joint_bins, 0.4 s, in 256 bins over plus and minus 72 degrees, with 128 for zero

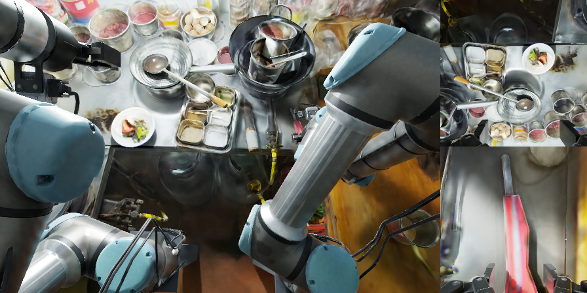R joints 62 -49 134 -187 -89 -215, 470 -319 38, 18 -8 -98, 10 -99 10, 63. L joints 72 -126 112 -103 -82 -15, 373 281 600, 46 0 -89, 1 100 1, 87. Camera 48 16 988, 38 2 -93, 3 -100 -1

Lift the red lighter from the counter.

128 130 127 127 128 128 182 128 128 128 128 128 128 254
